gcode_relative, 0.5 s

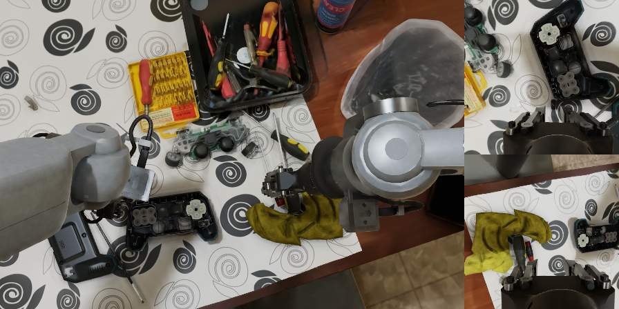R 325 -95 107, 12 32 -94, 20 92 34, 42. L 406 142 26, 0 0 -100, -86 52 0, 26. Camera 231 11 999, 19 -6 -98, -33 -95 0

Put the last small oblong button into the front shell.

T1 G91 G1 X0.0 Y0.0 Z0.0 A0.0 B0.0 C0.0 S42.9
T2 G91 G1 X0.4 Y-0.2 Z-9.5 A-0.1 B0.1 C0.2 S24.9
